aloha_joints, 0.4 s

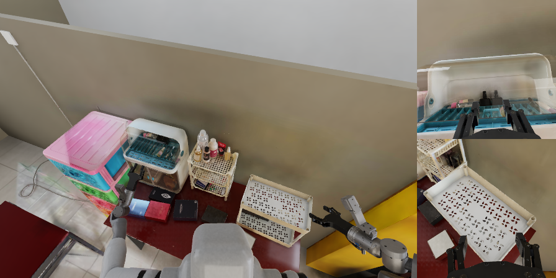R joints -67 46 105 -121 49 58 71, 263 -428 481, 74 33 -58, 41 -91 0, 72. L joints -11 46 8 -63 -67 -37 -41, 561 447 355, 83 -27 48, -31 -95 0, 38. Camera -63 48 1273, 68 0 -73, 2 -100 1
[-0.187, 0.798, 0.144, -1.099, -1.172, -0.641, -0.719, 0.53, -1.169, 0.798, 1.834, -2.119, 0.852, 1.011, 1.234, 1.00]

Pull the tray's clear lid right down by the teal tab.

[-0.184, 0.798, 0.141, -1.108, -1.174, -0.640, -0.718, 0.53, -1.169, 0.798, 1.834, -2.119, 0.852, 1.011, 1.234, 1.00]
